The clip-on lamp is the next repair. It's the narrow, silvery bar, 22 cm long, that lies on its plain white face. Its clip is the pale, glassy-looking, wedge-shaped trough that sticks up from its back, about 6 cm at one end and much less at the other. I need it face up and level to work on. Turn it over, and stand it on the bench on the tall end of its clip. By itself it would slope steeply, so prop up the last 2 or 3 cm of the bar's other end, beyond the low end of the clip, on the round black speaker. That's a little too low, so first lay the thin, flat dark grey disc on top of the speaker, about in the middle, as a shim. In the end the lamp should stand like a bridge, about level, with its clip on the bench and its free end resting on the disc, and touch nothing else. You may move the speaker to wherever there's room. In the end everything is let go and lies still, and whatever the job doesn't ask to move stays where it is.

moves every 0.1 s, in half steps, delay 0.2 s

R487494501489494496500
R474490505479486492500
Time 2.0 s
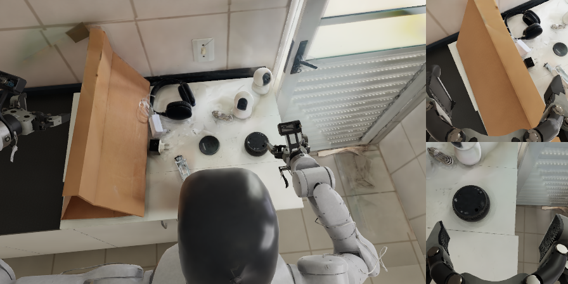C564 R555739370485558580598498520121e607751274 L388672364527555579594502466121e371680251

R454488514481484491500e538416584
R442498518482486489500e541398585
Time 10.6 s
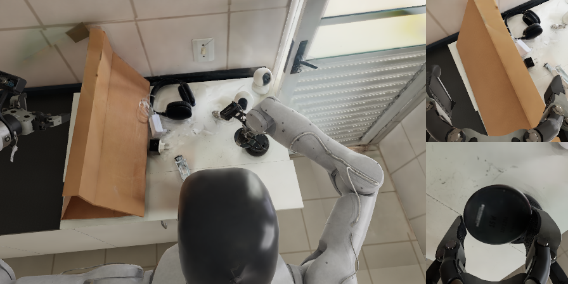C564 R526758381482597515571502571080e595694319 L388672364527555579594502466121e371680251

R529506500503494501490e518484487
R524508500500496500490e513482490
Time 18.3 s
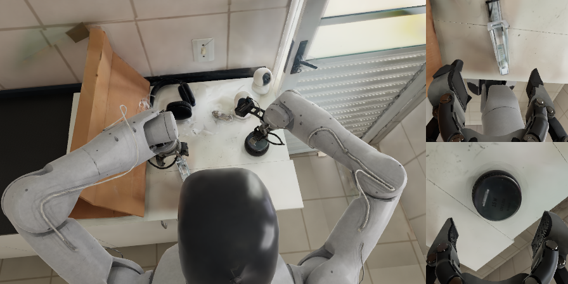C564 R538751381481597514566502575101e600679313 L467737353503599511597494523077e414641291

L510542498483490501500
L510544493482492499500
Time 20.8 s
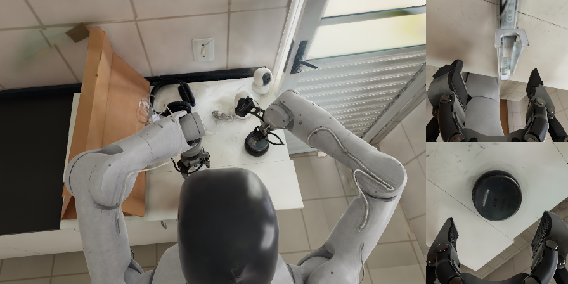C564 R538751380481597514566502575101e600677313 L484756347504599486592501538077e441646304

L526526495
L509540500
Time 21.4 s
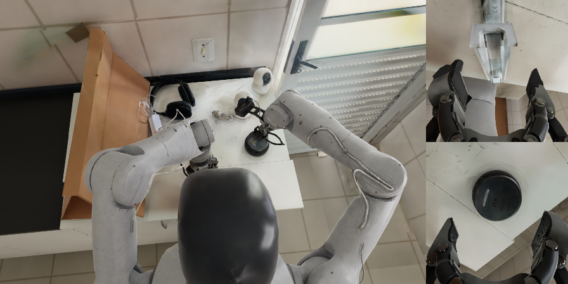C564 R538751380481597514566502575101e600677313 L490763345505599485592501538077e449648305

L501520502
L499512503
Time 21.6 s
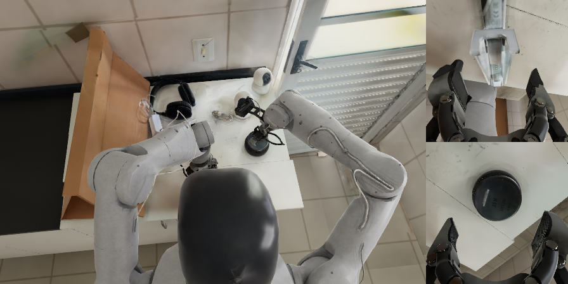C564 R538751380481597514566502575101e600677313 L489765345504599485592502538077e450649306

L499510503
L501512502
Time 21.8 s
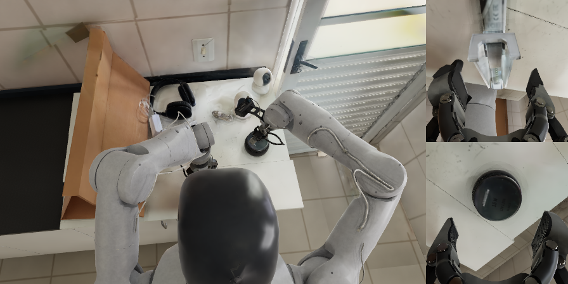C564 R538751380481597514566502575101e600677313 L489767345504599485592502538077e450650307

L501516502
L501516502
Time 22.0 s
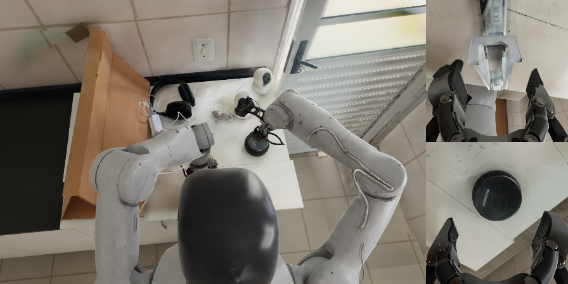C564 R538751380481597514566502575101e600677313 L489767345504599485592502538077e450651307

L499512503
L499506503503498501460
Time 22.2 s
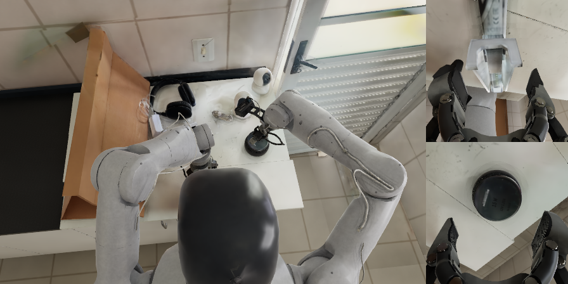C564 R538751380481597514566502575101e600677313 L489769345504599485592502538077e450652308

L500502504503498501460
L500500500500500500460
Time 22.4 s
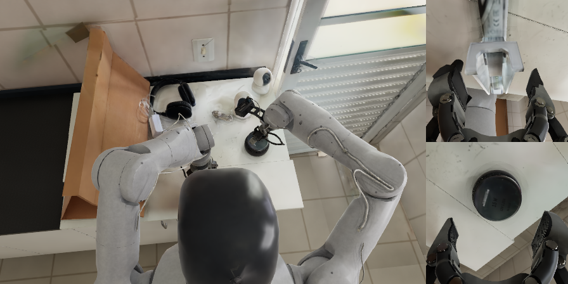C564 R538751380481597514566502575101e600677313 L489770345504599485592502539070e450652308

L500500500500500500460
L501500502500500500460
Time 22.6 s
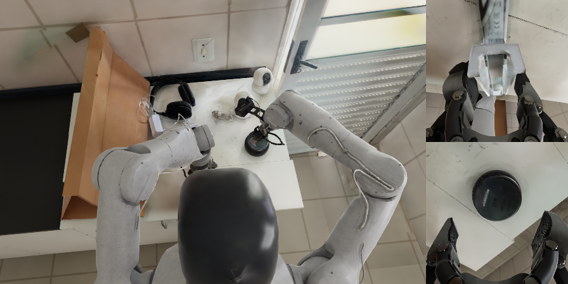C564 R538751380481597514566502575101e600677313 L489770345504599486592502539043e450652308

L501500502500500500460
L501500502500500500460
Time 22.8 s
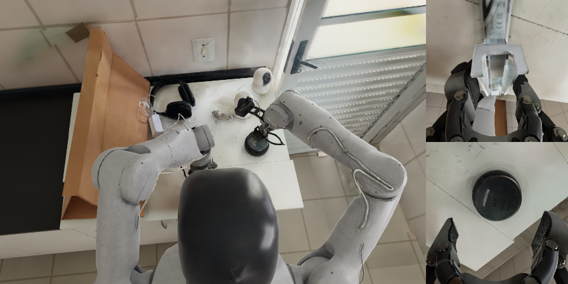C564 R538751380481597514566502575101e600677313 L489770345504599486592502539040e451652308

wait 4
L502474499
L504448500
L511434504509502491490
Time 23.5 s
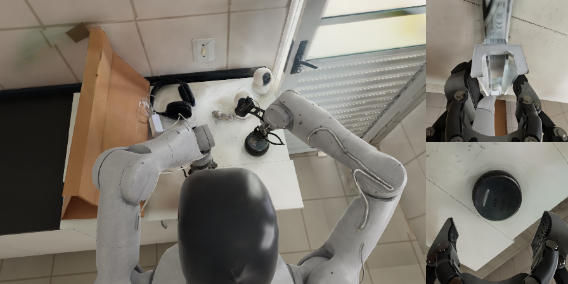C564 R538751380481597514566502575101e600677313 L489769345504599485592502539040e451651307

L512438503519506483490
L516434501522506477490
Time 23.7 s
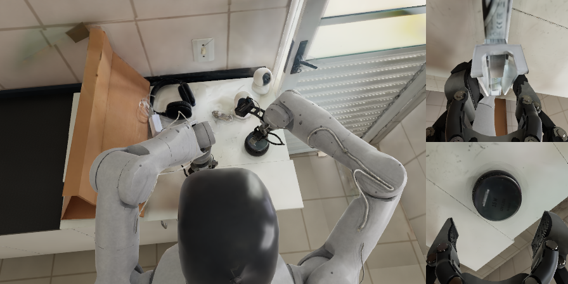C564 R538751380481597514566502575101e600677313 L491762345506599488592499538040e449647304

L522428499523506474490
L513454499515504484490
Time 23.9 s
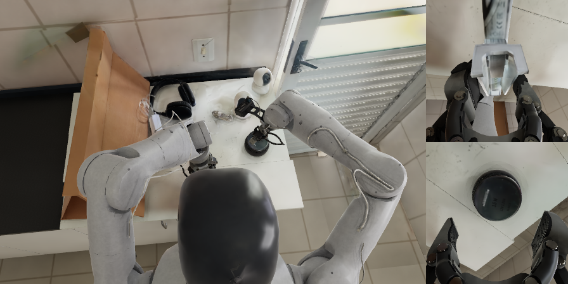C564 R538751380481597514566502575101e600677313 L492758346512599494593491536040e446643301

R499492498497500512500 L514456498515504484490
R500482496494498525500 L524442500521506477490
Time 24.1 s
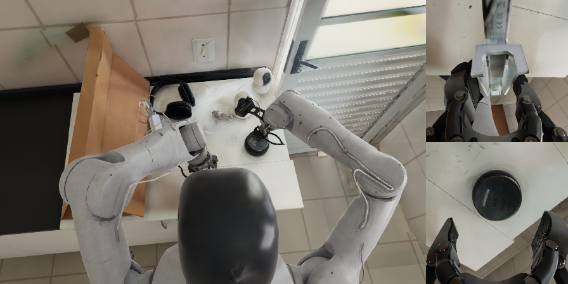C564 R538751380481597514566502575101e600677313 L494751346520598501592481533040e441639297

R506486499495500518500 L517452499514504483490
R508478494492502521494 L521454497516506482490
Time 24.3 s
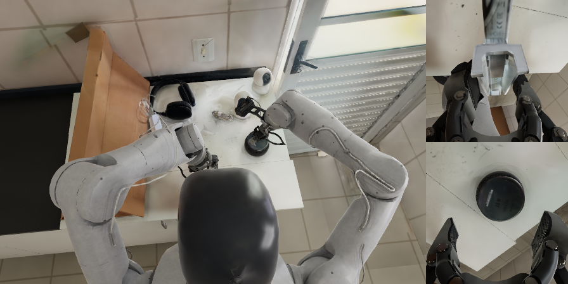C564 R537749380475596512565507576101e601678312 L496747346527596506591473530040e438637294

R503466483488500532494 L530440499522508477490
R513452481490500535492 L536426501525508473490
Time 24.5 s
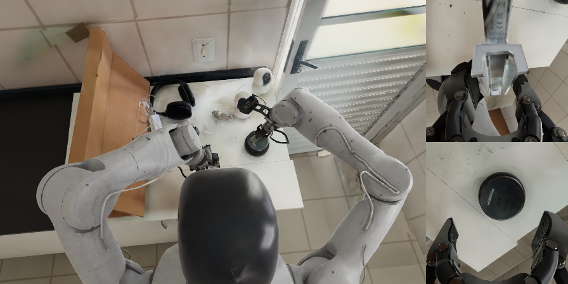C564 R537747379469594510564514576100e604679311 L498742346533594511590465527040e434635291

R517448475490500535495 L538428500525508473490
R517440470489500538494 L539432498525508473490
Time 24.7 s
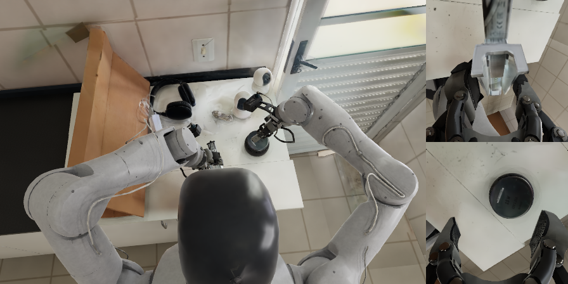C564 R538741376454589504560527575094e608680308 L502733347544588519586452519040e428633286

R520438467489500538500 L539432498526508471490
R521436464490502535494 L539434498524508471490
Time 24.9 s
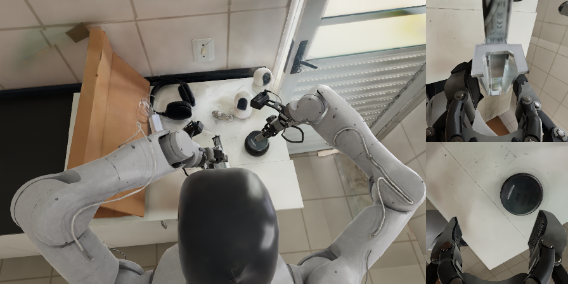C564 R539734373442582500554538575090e612682304 L507726347553581526581442512040e424632283

R519434460490500535500 L539438498525508473490
R518432457490498535494 L539440498525508473490
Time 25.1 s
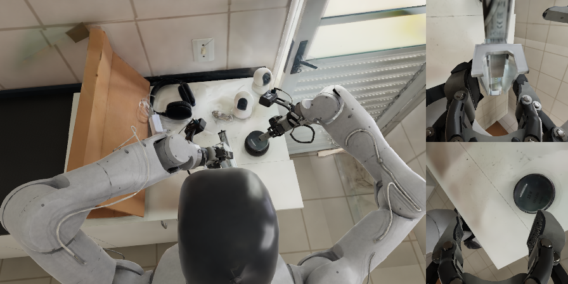C564 R540729370434575498550546573088e615683302 L510721347561574530576435506040e421632282

R519432459490500535500 L538444496524508471490
R518434457488500536494 L537448499524508471490
